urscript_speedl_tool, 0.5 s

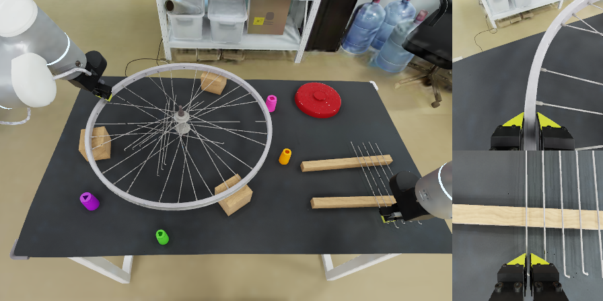R 474 689 250, -1 99 10, 100 0 9, 4. L -380 639 642, 13 94 32, 93 0 -38, 14. Camera 722, 3 83 56, 100 -4 0

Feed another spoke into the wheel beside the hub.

speedl(in_tool([0.010, -0.004, -0.047, 0.00, 0.00, 0.00]), a=5) # right
rq_move(255) # right
speedl(in_tool([0.000, 0.000, 0.000, 0.00, 0.00, 0.00]), a=5) # left
rq_move(255) # left
